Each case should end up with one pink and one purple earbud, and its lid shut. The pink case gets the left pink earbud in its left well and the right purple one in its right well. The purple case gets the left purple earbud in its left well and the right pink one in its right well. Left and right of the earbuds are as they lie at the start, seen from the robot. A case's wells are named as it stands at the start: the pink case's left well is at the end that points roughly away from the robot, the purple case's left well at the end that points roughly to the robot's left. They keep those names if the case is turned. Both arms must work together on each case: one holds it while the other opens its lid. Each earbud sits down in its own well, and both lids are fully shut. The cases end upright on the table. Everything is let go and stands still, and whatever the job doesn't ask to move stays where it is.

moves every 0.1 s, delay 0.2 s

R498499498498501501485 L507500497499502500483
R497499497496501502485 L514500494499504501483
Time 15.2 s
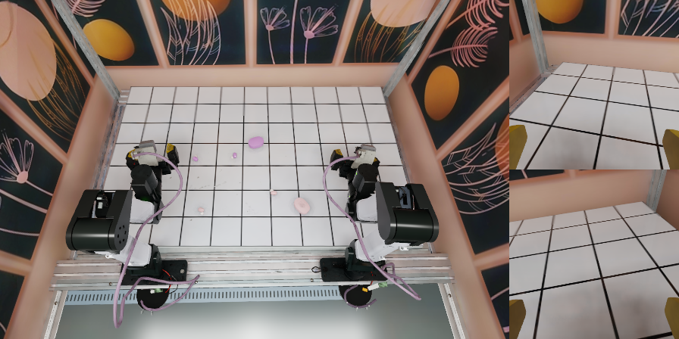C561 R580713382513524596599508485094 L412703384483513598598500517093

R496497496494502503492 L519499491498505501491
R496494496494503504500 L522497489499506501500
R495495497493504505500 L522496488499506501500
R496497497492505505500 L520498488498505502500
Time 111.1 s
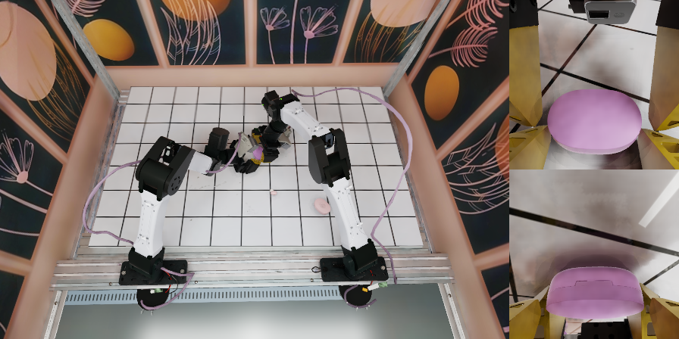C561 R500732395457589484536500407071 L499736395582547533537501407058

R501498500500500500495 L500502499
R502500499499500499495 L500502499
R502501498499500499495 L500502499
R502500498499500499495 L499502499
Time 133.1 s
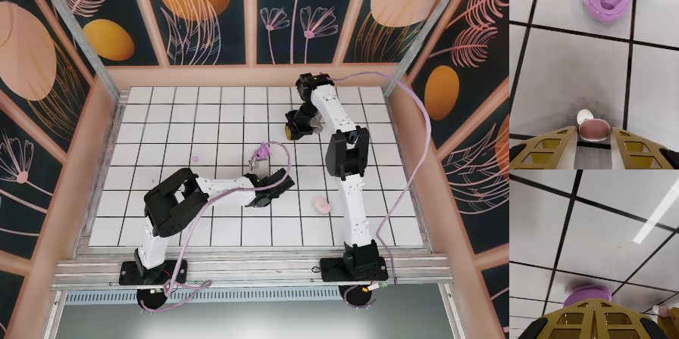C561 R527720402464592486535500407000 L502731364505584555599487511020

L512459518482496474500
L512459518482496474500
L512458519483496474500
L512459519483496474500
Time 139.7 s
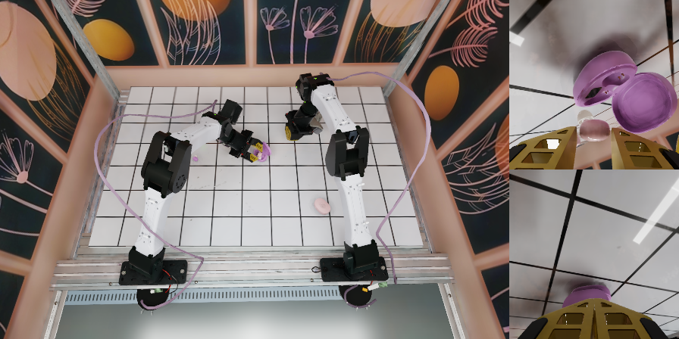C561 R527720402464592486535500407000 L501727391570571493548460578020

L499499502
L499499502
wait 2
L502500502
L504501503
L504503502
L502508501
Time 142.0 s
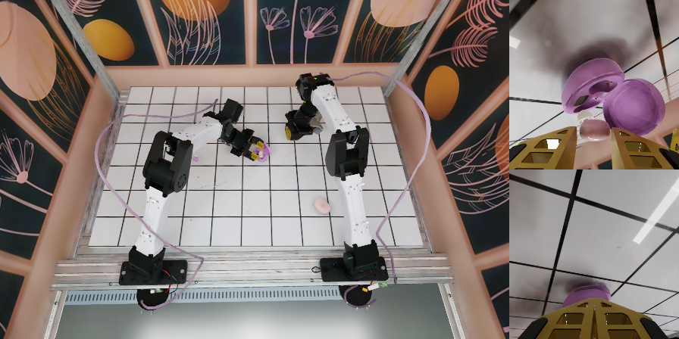C561 R527720402464592486536500407000 L501729392570571493548459578020

L500501498
L500501498
L500501498
L500501498
L500501498
L500501498
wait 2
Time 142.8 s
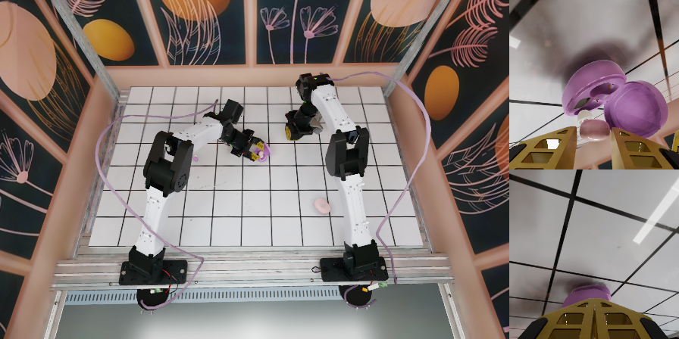C561 R527720402464592486535500407000 L502729392570571493548459578020

hold
hold
L500499500500500500514
L500499500500500500507
hold
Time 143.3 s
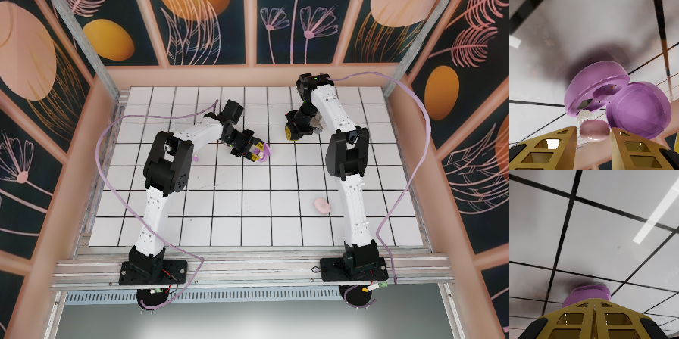C561 R527720402464592486536500407000 L502729392570571493548460578025

hold
hold
hold
hold
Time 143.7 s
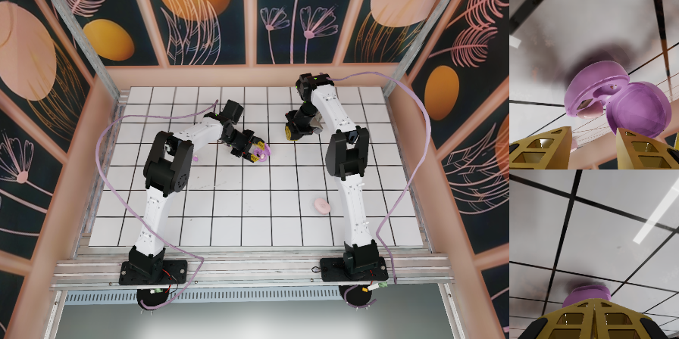C561 R527720402464592486536500407000 L502729392570571493548460578027

L497495500
L495491500
L492484500
L488476501
L484464501
L482452503503501499500
L478446506511504500500
L475444507520508502500
L472452504525511505511
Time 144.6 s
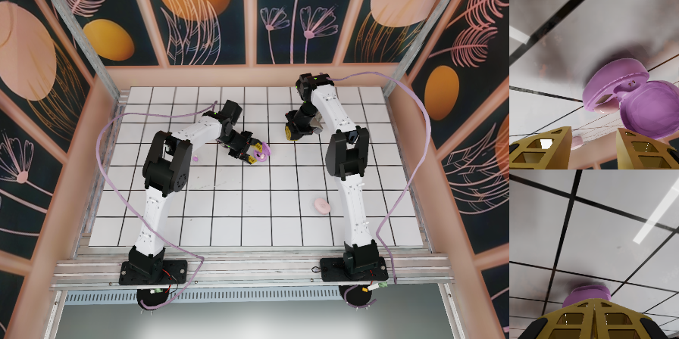C561 R527720402464592486536500407000 L498727390568572490550464579027

L468464501527512508511
L463478497527512510506
L460488497526512511500
L461490500527512511500
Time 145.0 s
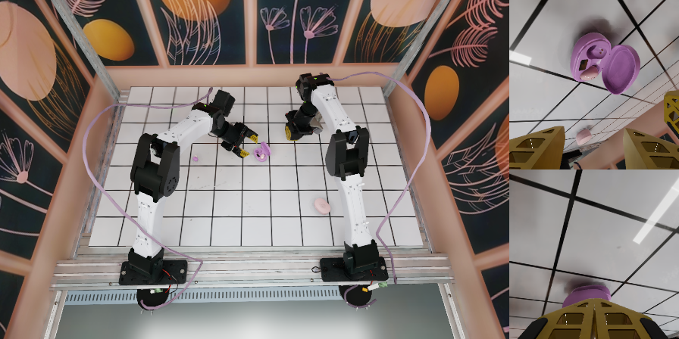C561 R527720402464592486536500407000 L492717389564577499560451564037

L463487505531512510500
L465484508533513509500
L466483509534513509500
L467483512534513509500
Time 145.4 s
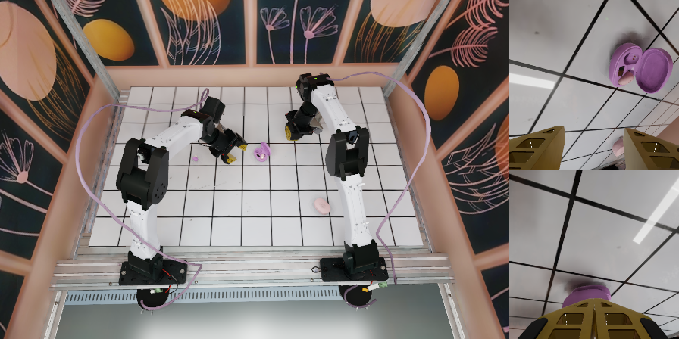C561 R527720402464592486536500407000 L481719385556583505572448547037

L466485512534513510500
L466485513534513510500
L466485513534513510500
L467485514535513510500
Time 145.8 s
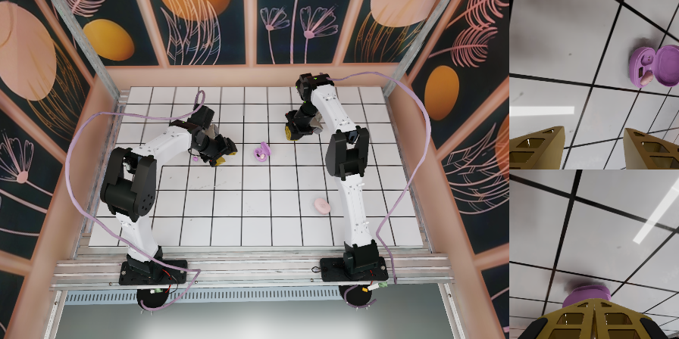C561 R527720402464592486536500407000 L472720383550585518581447524037

L468485514535513510500
L468485515535513510500
L469484516535513510500
L469483516536513510500
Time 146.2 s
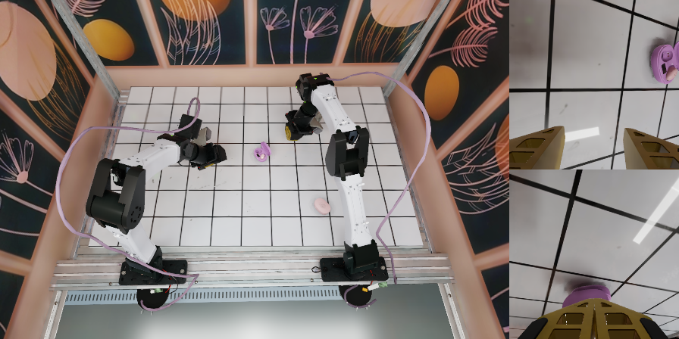C561 R527720402464592486536500407000 L463722381546583531587451502037

L469483516536513510500
L470483516536513511500
L470482518537513511500
L471482518537513511500
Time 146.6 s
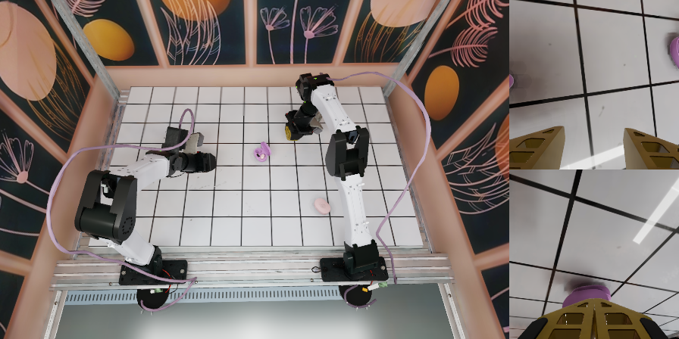C561 R527720402464592486536500407000 L453724379544578544590460481037

L471481517537514510500
L475480518537515510500
L479478518535515509500
L485476518532513507500
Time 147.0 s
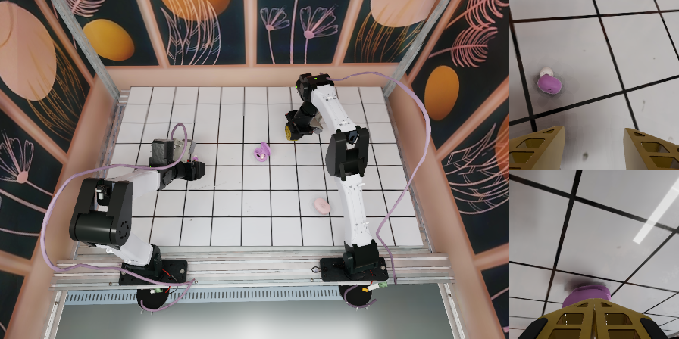C561 R527720402464592486536500407000 L443728379542571556590475464037

L490478519527511506500
L493483518522509504500
L494488516518507504500
L493492513515506503500
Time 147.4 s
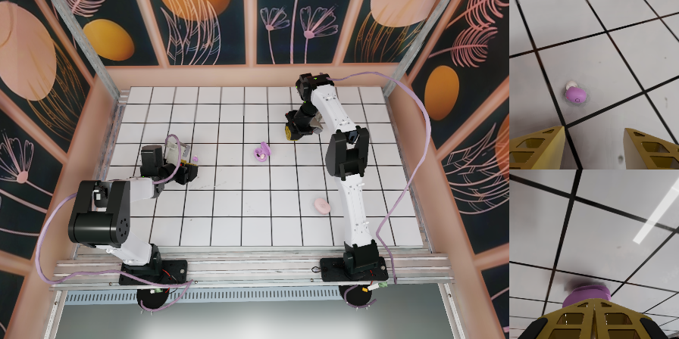C561 R527720402464592486536500407000 L440726381544562565587487453037

L493493512514505503500
L493492513514505503500
L493492512513504502500
L494491510511504502500
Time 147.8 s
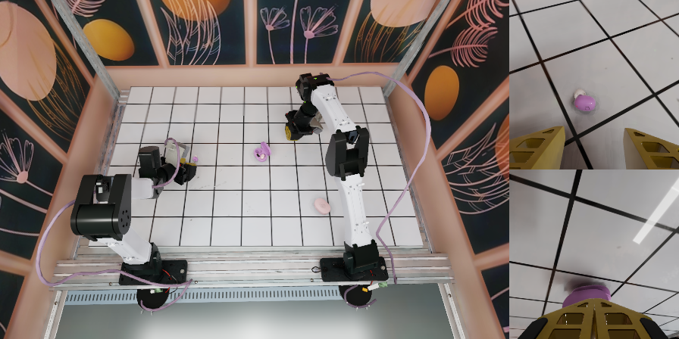C561 R527720402464592486536500407000 L438728383545558568585494448037

L496489508510503501500
L497488507509502501500
L497489506508502501500
L497490506507501501500
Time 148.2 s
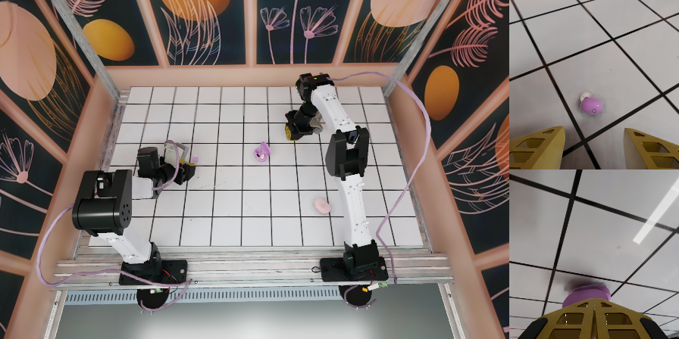C561 R527720402464592486536500407000 L437728384546556569584497447037

L497490506506501500500
L498492505505501500500
L498494503504501500500
L500496502
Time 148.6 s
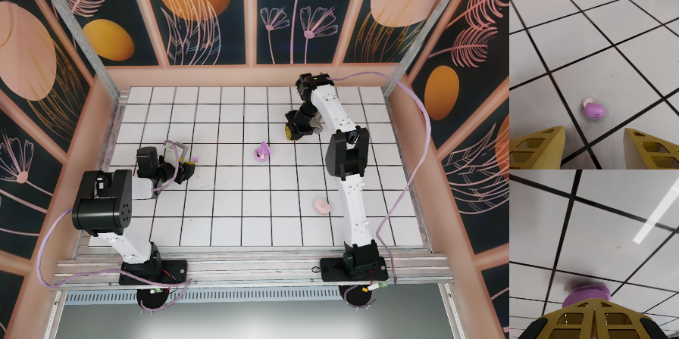C561 R527720402464592486536500407000 L437727385546553571584499446037

hold
hold
hold
hold
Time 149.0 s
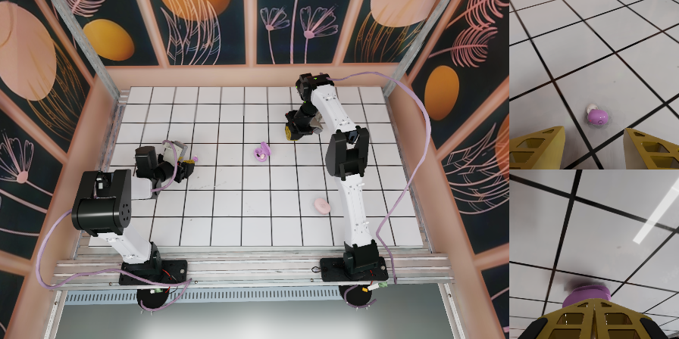C561 R527720402464592486536500407000 L437726386547551572584500445037

L502507502499501500500
L505513505499503500500
L507518507499504500500
L508515510500505500500
L507504513503504500500
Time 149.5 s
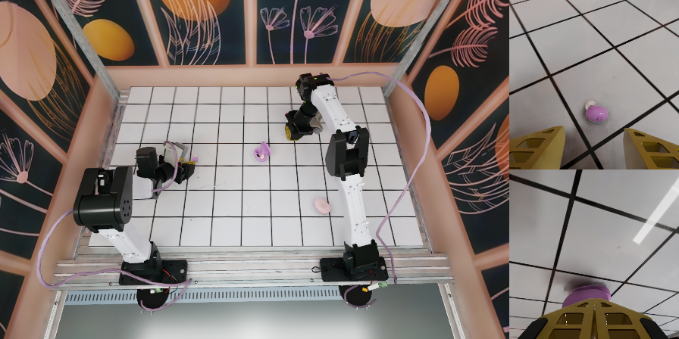C561 R527720402464592486536500407000 L437731385548554569583498444037

L507496517505503500500
L507493518506502500500
L507494517505502500500
L508495516504502500500
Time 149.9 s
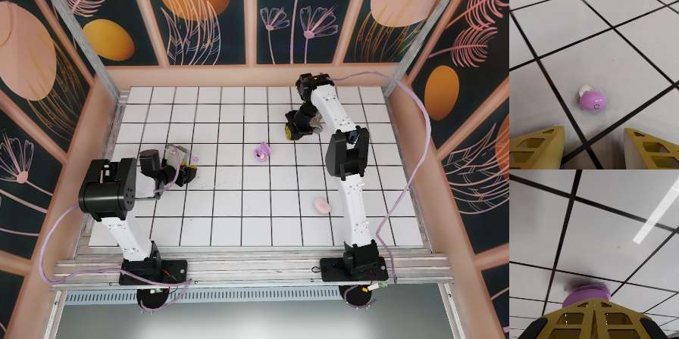C561 R527720402464592486536500407000 L438735386549554568582498443037

L509495516503502500500
L509495515503501500500
L509496514
L508496513
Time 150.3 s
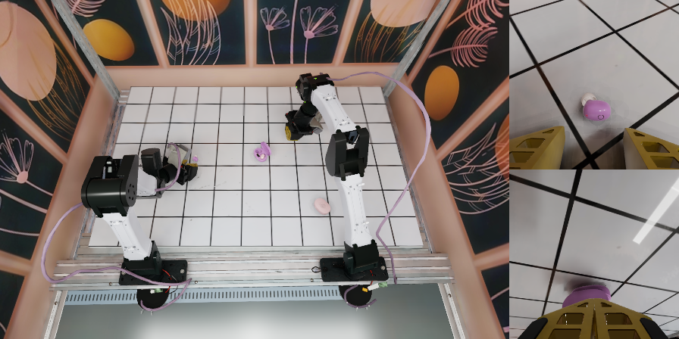C561 R527720402464592486536500407000 L439735388550553568581498442037

L506496513
L504495513
L503495511
L503495511
